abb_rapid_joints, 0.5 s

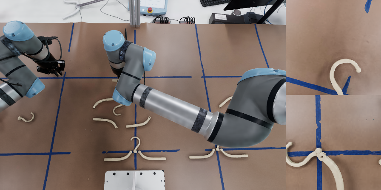R joints 34 -20 48 -80 113 -205, 565 56 47, -1 -1 -100, -100 3 1, 11. L joints -54 -118 -77 -107 -125 -63, 608 396 50, 0 0 -100, 26 -97 0, 17. Camera 190 -22 798, 36 -3 -93, -3 -100 2
T_ROB_R: MoveAbsJ [34.3,-20.3,48.0,-79.6,112.9,-205.1], vmax, fine, tool0;
T_ROB_R: g_MoveTo 11.1;
T_ROB_L: MoveAbsJ [-53.9,-117.7,-77.3,-107.1,-125.3,-62.5], vmax, fine, tool0;
T_ROB_L: g_MoveTo 17.2;

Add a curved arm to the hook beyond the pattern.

T_ROB_R: MoveAbsJ [34.2,-19.4,46.1,-78.2,113.0,-207.9], vmax, fine, tool0;
T_ROB_R: g_MoveTo 0.0;
T_ROB_L: MoveAbsJ [-53.6,-117.7,-76.6,-107.9,-125.2,-62.7], vmax, fine, tool0;
T_ROB_L: g_MoveTo 0.0;
